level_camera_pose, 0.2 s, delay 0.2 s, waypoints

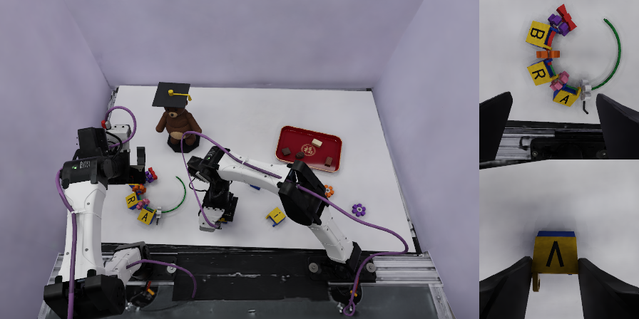R -59 896 336, -6 90 -42, -99 1 17, 43. L -325 751 397, 0 82 57, 100 0 1, 87. Camera 949, 0 86 52, 100 0 0
R485724334494590458401501517043 L419688349500582557600500501087

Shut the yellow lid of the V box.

R484727335493589456401500515041 L419688349499582558600500501087
